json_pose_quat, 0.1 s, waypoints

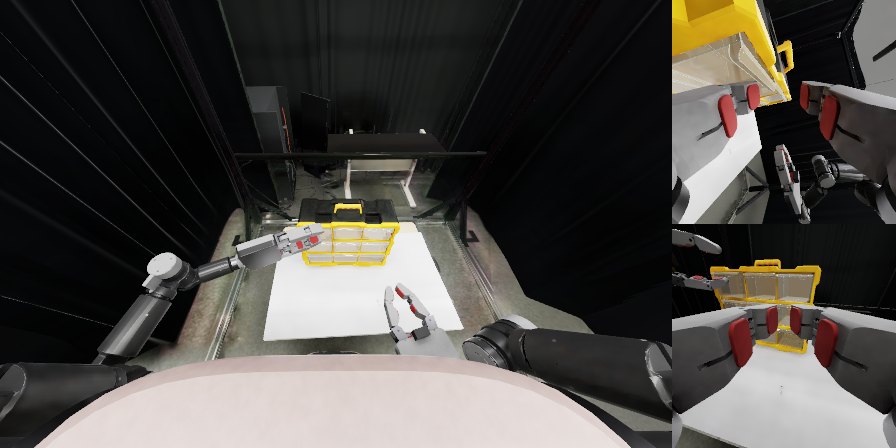R 335 -197 222, 96 25 -7, 25 -97 0, 24. L 501 53 312, 44 -90 -4, -23 -15 96, 60. Base. Camera 78 -1 843, 66 -1 -75, -1 -100 0
{"right": {"position": [0.335, -0.197, 0.222], "rotation": [0.088, -0.724, -0.094, -0.678], "gripper": 0.024}, "left": {"position": [0.501, 0.053, 0.312], "rotation": [0.647, 0.718, 0.062, 0.249], "gripper": 0.060}, "base": [0.000, 0.000, 0.000]}

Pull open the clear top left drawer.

{"right": {"rotation": [0.091, -0.722, -0.095, -0.679]}, "left": {"position": [0.487, 0.053, 0.312], "rotation": [0.644, 0.720, 0.061, 0.253]}}
